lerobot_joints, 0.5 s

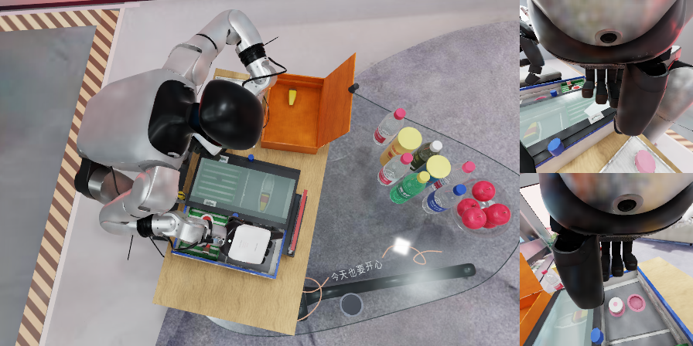R joints -7 -18 -18 -58 -56 19 38, 212 -140 297, 8 46 -89, 99 -12 3, 49, tips 7 81 205, -10 182 199, -14 78 131, -32 79 122, -52 87 115. L joints -64 72 -39 -24 66 -70 12, 31 72 271, -33 27 -91, 69 72 -3, 50, tips -54 -83 192, -71 -185 184, -50 -79 119, -66 -79 108, -83 -83 96. Camera 234 -315 1457, -4 27 -96, 99 16 0
{"right_j1.pos": -7.5, "right_j2.pos": -18.4, "right_j3.pos": -17.9, "right_j4.pos": -57.9, "right_j5.pos": -56.4, "right_j6.pos": 18.6, "right_j7.pos": 38.2, "right_grip.pos": 46, "right_thumb_x.pos": 6.8, "right_thumb_y.pos": 80.5, "right_thumb_z.pos": 205.4, "right_index_x.pos": -10.0, "right_index_y.pos": 181.6, "right_index_z.pos": 199.0, "right_middle_x.pos": -14.3, "right_middle_y.pos": 78.3, "right_middle_z.pos": 130.8, "right_ring_x.pos": -31.7, "right_ring_y.pos": 79.5, "right_ring_z.pos": 121.8, "right_little_x.pos": -51.5, "right_little_y.pos": 87.2, "right_little_z.pos": 115.5, "left_j1.pos": -64.3, "left_j2.pos": 72.4, "left_j3.pos": -38.5, "left_j4.pos": -23.9, "left_j5.pos": 65.9, "left_j6.pos": -70.3, "left_j7.pos": 11.7, "left_grip.pos": 48, "left_thumb_x.pos": -54.1, "left_thumb_y.pos": -83.0, "left_thumb_z.pos": 191.9, "left_index_x.pos": -71.1, "left_index_y.pos": -184.6, "left_index_z.pos": 184.4, "left_middle_x.pos": -49.6, "left_middle_y.pos": -79.1, "left_middle_z.pos": 119.0, "left_ring_x.pos": -65.6, "left_ring_y.pos": -78.5, "left_ring_z.pos": 108.1, "left_little_x.pos": -83.3, "left_little_y.pos": -83.5, "left_little_z.pos": 95.8}

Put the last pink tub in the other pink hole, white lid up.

{"right_j1.pos": -2.3, "right_j2.pos": -19.5, "right_j3.pos": -15.4, "right_j4.pos": -55.0, "right_j5.pos": -65.7, "right_j6.pos": 1.0, "right_j7.pos": 19.2, "right_grip.pos": 54, "right_thumb_x.pos": 6.7, "right_thumb_y.pos": 80.9, "right_thumb_z.pos": 205.6, "right_index_x.pos": -10.0, "right_index_y.pos": 180.9, "right_index_z.pos": 199.0, "right_middle_x.pos": -14.3, "right_middle_y.pos": 78.3, "right_middle_z.pos": 130.7, "right_ring_x.pos": -31.7, "right_ring_y.pos": 79.5, "right_ring_z.pos": 121.7, "right_little_x.pos": -51.5, "right_little_y.pos": 87.2, "right_little_z.pos": 115.2, "left_j1.pos": -59.3, "left_j2.pos": 77.9, "left_j3.pos": -36.3, "left_j4.pos": -2.0, "left_j5.pos": 78.2, "left_j6.pos": -78.5, "left_j7.pos": 35.6, "left_grip.pos": 48, "left_thumb_x.pos": -54.3, "left_thumb_y.pos": -83.7, "left_thumb_z.pos": 192.2, "left_index_x.pos": -71.1, "left_index_y.pos": -184.0, "left_index_z.pos": 184.5, "left_middle_x.pos": -49.6, "left_middle_y.pos": -79.1, "left_middle_z.pos": 118.9, "left_ring_x.pos": -65.6, "left_ring_y.pos": -78.5, "left_ring_z.pos": 108.0, "left_little_x.pos": -83.2, "left_little_y.pos": -83.5, "left_little_z.pos": 95.8}
